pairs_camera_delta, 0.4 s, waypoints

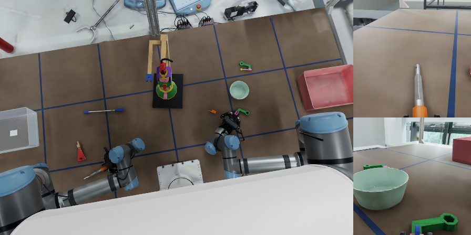R 371 -23 1349, 59 -64 49, 78 62 -12, 29. L -428 299 1294, -74 50 46, -46 -87 19, 34. Camera 1347, -1 -18 -98

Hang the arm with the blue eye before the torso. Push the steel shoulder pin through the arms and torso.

R: position x=+4 y=-3 z=+3 rotation rx=+0.0 ry=+0.3 rz=-0.1 grip=+1 | L: position x=-4 y=+4 z=+2 rotation rx=-0.1 ry=+0.0 rz=+0.0 grip=-1
